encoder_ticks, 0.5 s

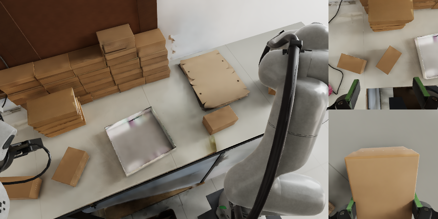R joints -30 40 -23 -96 21 133 -23, 438 -798 71, 0 0 -100, -60 -80 -1, 79. L joints 5 -62 5 -160 2 126 10, 349 331 402, 46 1 -89, -1 -100 -2, 86. Camera 13 35 975, 47 -19 -86, -37 -93 0
1708,2509,1789,954,2281,3556,1788,79,2099,1341,2107,224,2072,3481,2162,86

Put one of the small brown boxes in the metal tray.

1717,2495,1782,937,2271,3558,1799,79,2099,1341,2107,224,2072,3481,2162,86
